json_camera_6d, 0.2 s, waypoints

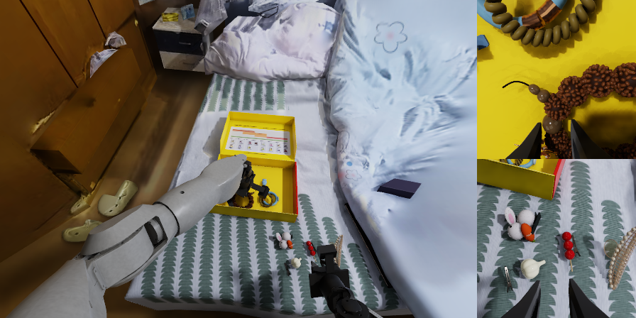R 233 311 696, -3 -14 99, 99 -13 1, 24. L 20 133 966, 7 50 86, -45 79 -42, 25. Base. Camera 876, -1 -60 -80
{"right": {"position": [0.233, 0.311, 0.696], "rotation": [-0.129, -0.982, -0.138, 0.991, -0.131, 0.010], "gripper": 0.024}, "left": {"position": [0.020, 0.133, 0.966], "rotation": [0.891, 0.356, -0.283, -0.449, 0.787, -0.424], "gripper": 0.025}, "base": [0.000, 0.000, 0.000]}

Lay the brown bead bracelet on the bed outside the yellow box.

{"right": {"position": [0.233, 0.311, 0.696], "rotation": [-0.128, -0.982, -0.138, 0.991, -0.131, 0.010], "gripper": 0.025}, "left": {"position": [0.023, 0.132, 0.966], "rotation": [0.890, 0.356, -0.283, -0.449, 0.790, -0.417], "gripper": 0.000}, "base": [0.000, 0.000, 0.000]}
